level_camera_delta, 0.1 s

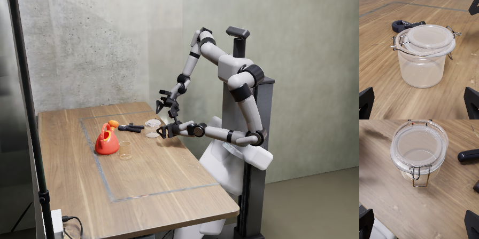R -93 740 2130, -41 66 -62, -83 0 55, 89. L -83 769 1960, -69 22 69, 71 0 71, 89. Camera 839, 0 34 94, 100 0 0

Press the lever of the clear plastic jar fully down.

done
